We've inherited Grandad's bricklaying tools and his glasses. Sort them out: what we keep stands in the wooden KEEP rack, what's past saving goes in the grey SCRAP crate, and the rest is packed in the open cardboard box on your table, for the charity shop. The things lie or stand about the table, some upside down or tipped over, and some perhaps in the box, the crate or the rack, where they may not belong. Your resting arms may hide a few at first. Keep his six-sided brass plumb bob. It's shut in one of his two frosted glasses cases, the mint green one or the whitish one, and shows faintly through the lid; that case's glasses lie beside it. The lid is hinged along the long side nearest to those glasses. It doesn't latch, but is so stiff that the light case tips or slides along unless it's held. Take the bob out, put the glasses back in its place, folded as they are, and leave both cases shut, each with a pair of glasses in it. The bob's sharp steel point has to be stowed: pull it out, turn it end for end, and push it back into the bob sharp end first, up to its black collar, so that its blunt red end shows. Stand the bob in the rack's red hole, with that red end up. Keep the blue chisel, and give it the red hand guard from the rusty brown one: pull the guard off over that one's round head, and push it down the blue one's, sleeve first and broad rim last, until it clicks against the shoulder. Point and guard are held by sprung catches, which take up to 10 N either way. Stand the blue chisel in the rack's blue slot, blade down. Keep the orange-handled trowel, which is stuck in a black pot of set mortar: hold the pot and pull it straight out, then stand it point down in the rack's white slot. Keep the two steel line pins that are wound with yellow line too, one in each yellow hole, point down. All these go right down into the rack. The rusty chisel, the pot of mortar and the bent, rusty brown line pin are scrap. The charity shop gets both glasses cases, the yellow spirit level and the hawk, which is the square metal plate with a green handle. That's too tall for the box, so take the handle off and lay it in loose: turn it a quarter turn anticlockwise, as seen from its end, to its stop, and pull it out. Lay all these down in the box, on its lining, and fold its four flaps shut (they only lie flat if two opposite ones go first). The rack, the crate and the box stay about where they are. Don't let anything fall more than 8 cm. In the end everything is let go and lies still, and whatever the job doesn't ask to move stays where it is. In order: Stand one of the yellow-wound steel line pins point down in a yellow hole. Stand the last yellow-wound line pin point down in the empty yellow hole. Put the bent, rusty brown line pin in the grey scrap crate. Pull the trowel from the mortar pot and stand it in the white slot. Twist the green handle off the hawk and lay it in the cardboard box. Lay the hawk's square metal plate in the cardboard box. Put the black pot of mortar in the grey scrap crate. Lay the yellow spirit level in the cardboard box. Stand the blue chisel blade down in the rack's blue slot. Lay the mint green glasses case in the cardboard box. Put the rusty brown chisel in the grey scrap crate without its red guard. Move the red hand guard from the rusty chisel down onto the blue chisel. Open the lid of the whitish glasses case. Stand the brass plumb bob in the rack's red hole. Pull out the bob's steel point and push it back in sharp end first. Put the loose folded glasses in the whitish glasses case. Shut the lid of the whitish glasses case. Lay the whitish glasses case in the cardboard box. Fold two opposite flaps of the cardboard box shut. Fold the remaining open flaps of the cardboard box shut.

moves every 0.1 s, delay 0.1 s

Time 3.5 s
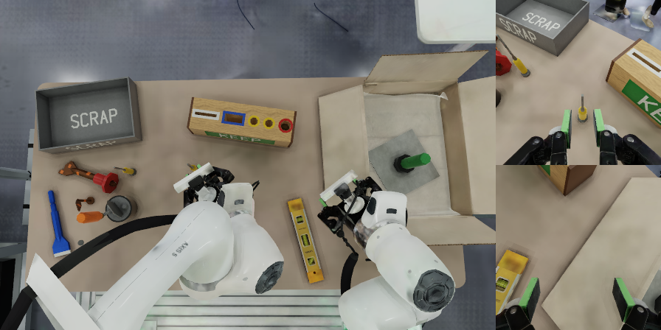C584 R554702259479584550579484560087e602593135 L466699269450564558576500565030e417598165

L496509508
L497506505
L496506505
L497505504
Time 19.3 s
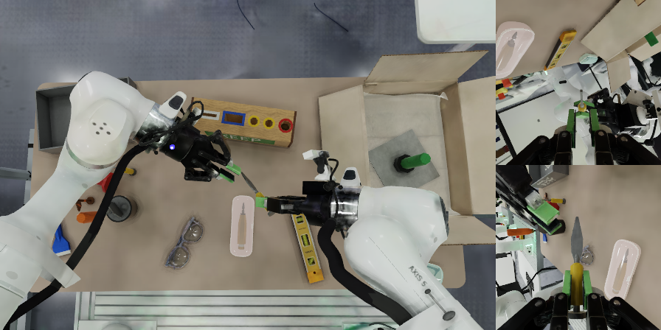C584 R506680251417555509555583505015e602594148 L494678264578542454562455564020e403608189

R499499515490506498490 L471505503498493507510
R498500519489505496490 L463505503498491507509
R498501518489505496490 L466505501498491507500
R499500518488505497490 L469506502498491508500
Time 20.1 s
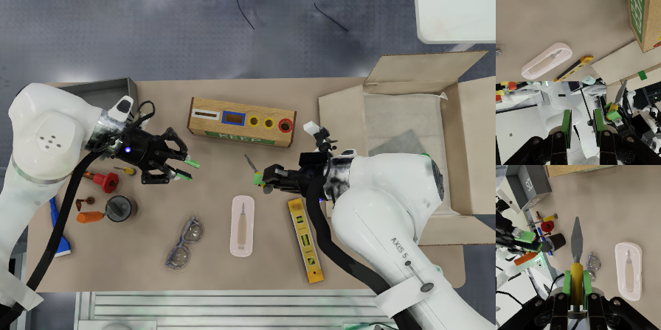C584 R505679264422563505559575469015e593596157 L466683268577555469552473581030e399602178

R499501519488505496490 L468505501498491508500
R499501518488505497490 L467506503498492508500
R499500518489505497490 L467507503498492507500
R499500518489505497490 L467505503498491507500
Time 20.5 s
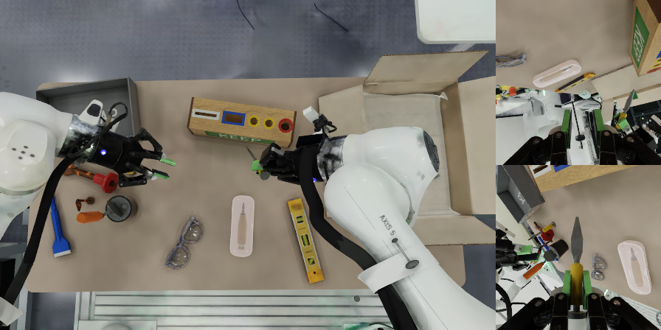C584 R504679271425567500558566452015e588599164 L452685269574563476544481588030e398599173

R500500518488505496490 L467505502498491507500
R499501517488505496490 L467505502498492507500
R499500518488505497490 L467506502498492507500
R499500518488506497490 L467506503498491508500
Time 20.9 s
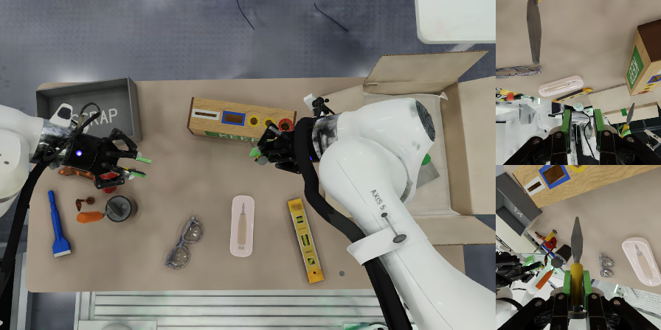C584 R504678277428569496556555439015e584602170 L439687270570569482535488593030e397598170

R500501518488505496490 L467506502498491508500
R499501517489505496490 L467506502498492507500
R499501518488505497490 L467507502498492507500
R500501518488505497490 L467507502498492507500
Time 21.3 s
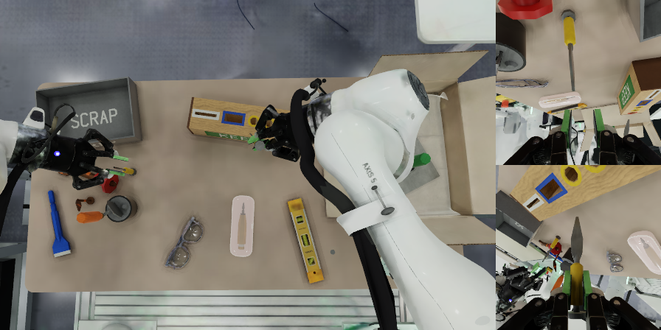C584 R503678285430571490552540424015e579609179 L423690272564576489523495597030e395597167

R500500521486506496490 L472514502498492508500
R499500522486507496490 L477520501498492507500
R499500516490504497490 L487517501499495505500
R499502516490505497490 L495507500
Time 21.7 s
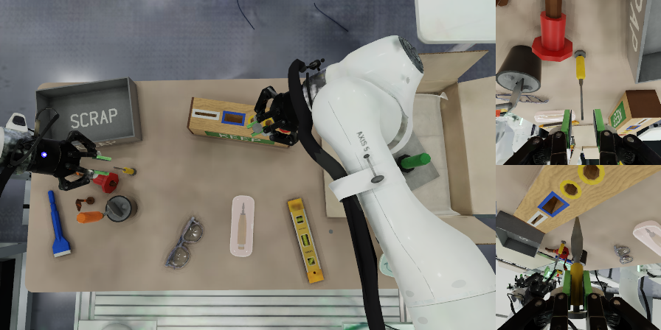C584 R502678293433572483546523414015e576617189 L413696272557582493513500599030e395597167

R499501516488506497490
R499502517489505498490
R500506514491503498490
R500506509494502498490
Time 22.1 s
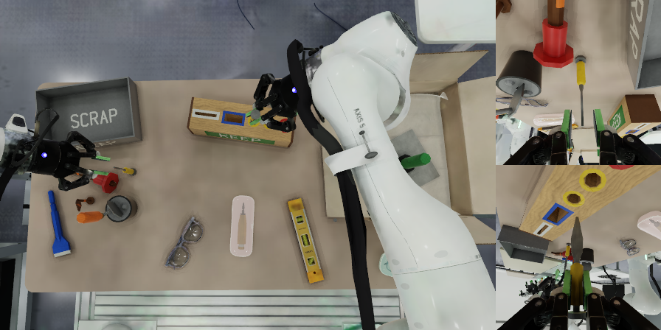C584 R502679298433572479540510409015e575625196 L413696272557582493513500599030e395597167

R499505506495502499490
R501506506496502499490
R502506505496502499490
R501506505496502499490
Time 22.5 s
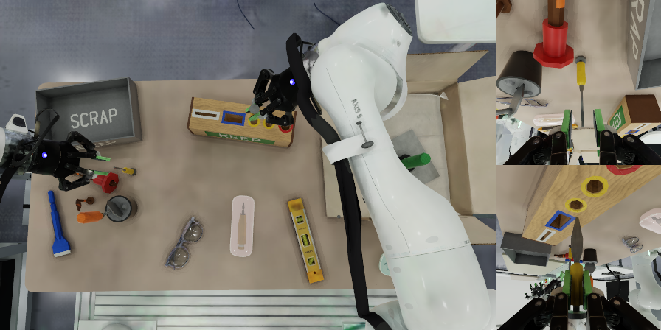C584 R502681301434571476537504407015e575631201 L413696272557582493513500599030e395597167

R500506505496501499490
R501504503
R501502502
hold
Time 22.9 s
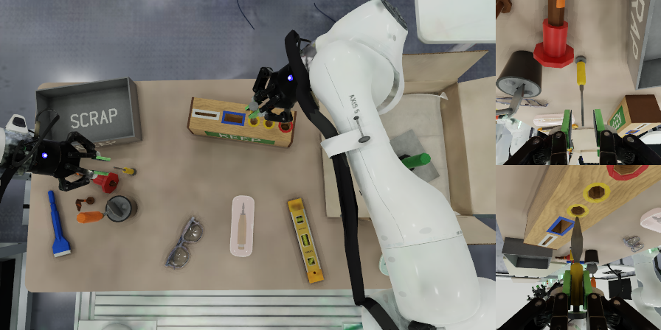C584 R501683302435571475537500407015e576635204 L413696272557582493513500599030e395597167

hold
R502501500
R502501500
hold
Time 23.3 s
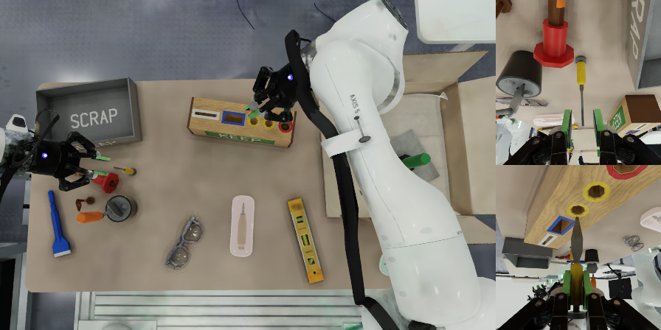C584 R502682302434571474536500407015e576635204 L413696272557582493513500599030e395597167

hold
hold
hold
hold
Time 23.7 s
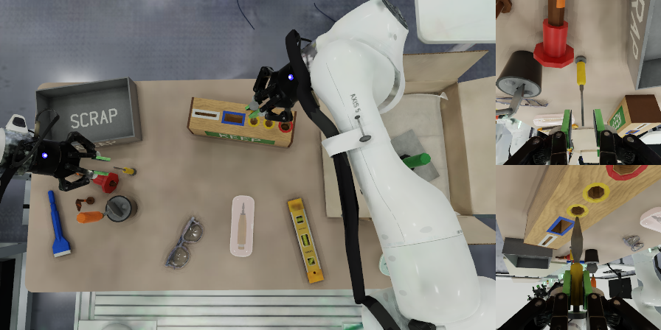C584 R502683302435571474536500407015e576636204 L413696272557582493513500599030e395597167

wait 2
R500504499500500501490 L506507500
R499507499500500503490 L511515499
R499510500 L513518500
R500510500 L510516501
R499514500 L508512500
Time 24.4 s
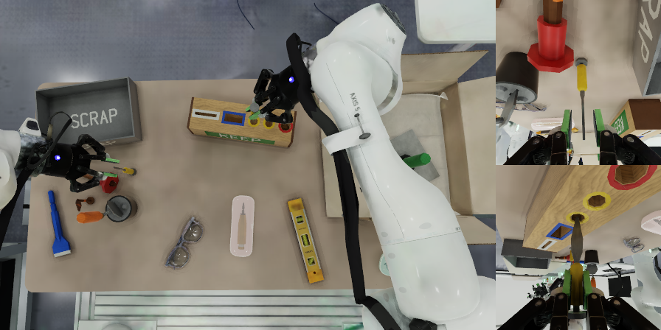C584 R502686302433570474537500407015e576636204 L417701272556582493512500599030e395597168

R499519500 L509512499
R499522500 L506508501500500499470
R500519500 L502503502500500499470
R500512500 L499500502500500500473
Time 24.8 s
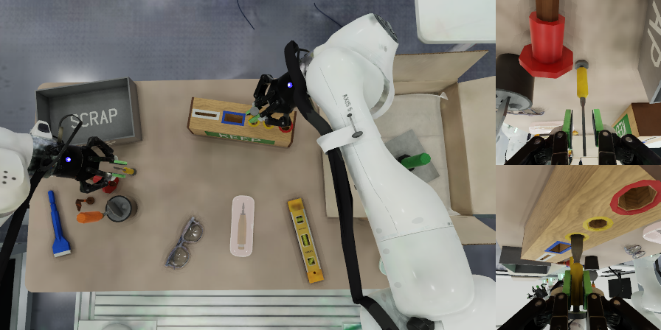C584 R502695302433569474537500407015e575636204 L420705272557582493512500599017e396598169

R499509500 L500499500500500500484
R499509500 L500500500500500500493
R499510500
R500508500
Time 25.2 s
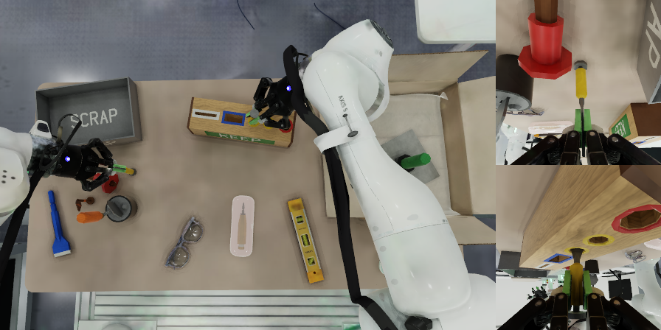C584 R502699302433569474537500407015e575637204 L420705272557582493512500599004e396598169

R500506500
R500507501
R499508501
R499506500
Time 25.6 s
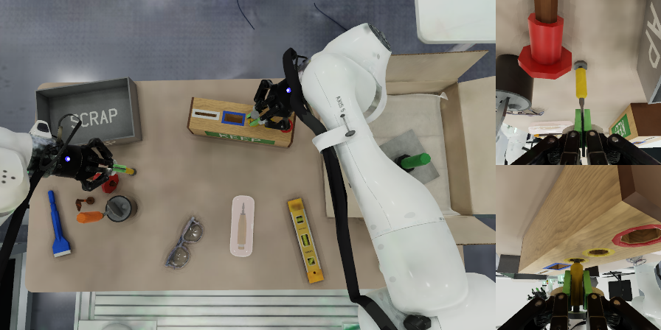C584 R502701302433570474537500407015e575637204 L420705272557582493512500599004e396598169

hold
hold
hold
hold
R500500500500500500514
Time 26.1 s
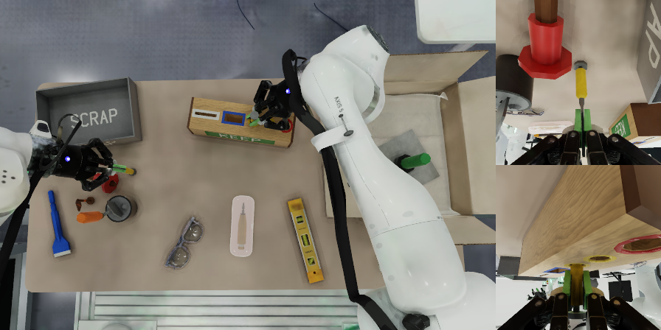C584 R502702302433569474536500407015e574638205 L420705272557582493512500599004e396598169

R499500500500500500512
R500500500500500500512
hold
hold
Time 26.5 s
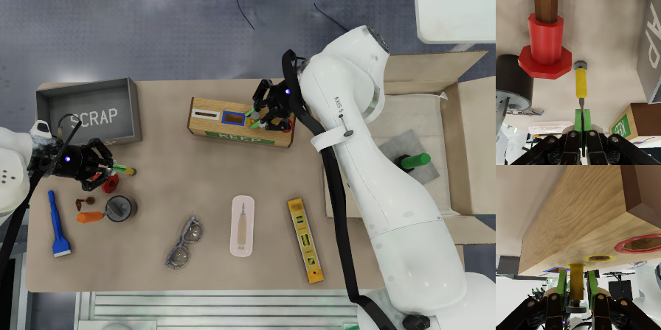C584 R501702302433569474536500407027e574637204 L420705272557582493512500599004e396598169

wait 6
R500486500
R500472500
R500463500
R502467500
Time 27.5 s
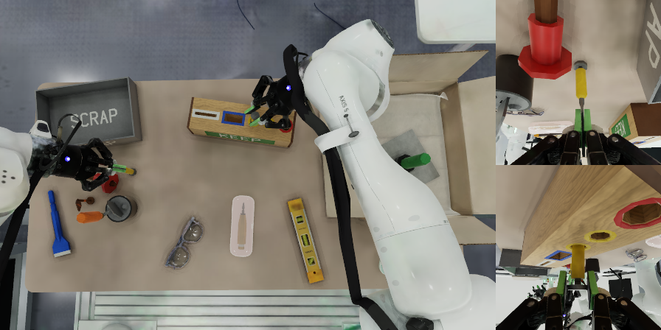C584 R501692302432569474536501407027e575636204 L420705272557582493512500599004e396598169

R501485500
R501496500
R500503500
hold
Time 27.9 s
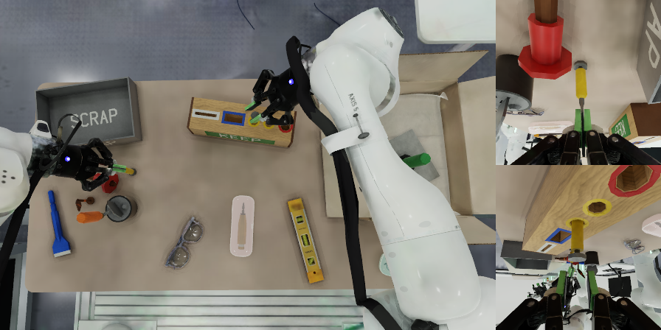C584 R501688302433569474536500407027e576635204 L420705272557582493512500599004e396598169

hold
hold
R498489488501494503500 L505484499503502499497
R496478475503488507500 L510468498507504498497
R497472469502487508500 L517467494511506497497
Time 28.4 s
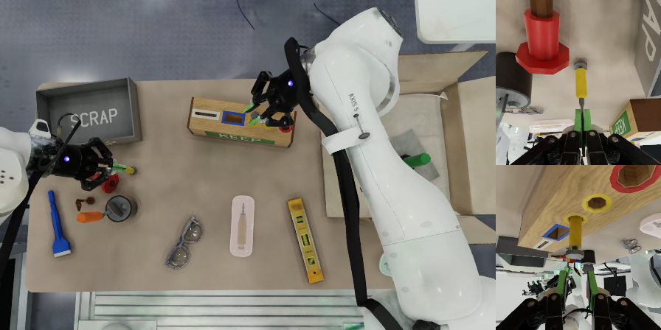C584 R500686299432567471542503409027e576634203 L421701272558581494514497599004e396597167

R498475471502489507500 L521480491513507496497
R498487482501492505500 L516496494509504497497
R497486482502492505500 L516494496509504498497
R497482476503489507500 L520488495512507497497
